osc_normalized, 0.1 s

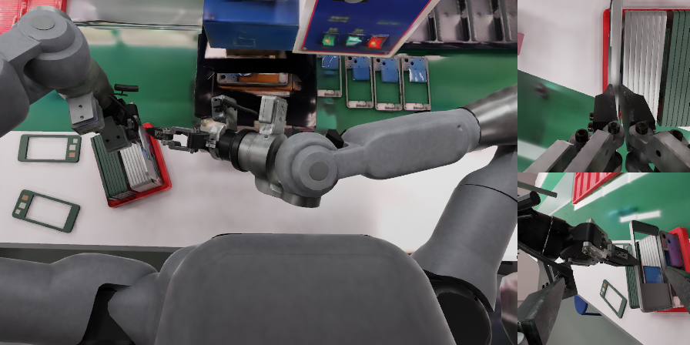R 293 204 277, 29 85 -45, 23 -52 -82, 87. L 303 302 170, -16 -6 -99, -35 94 0, 7. Camera 110 24 880, 18 0 -98, 2 -100 0

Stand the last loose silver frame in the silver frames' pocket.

[0.000, 0.000, 0.000, 0.000, 0.000, 0.000, -1.00, 0.006, 0.006, -0.063, 0.001, -0.006, 0.000, 1.00]
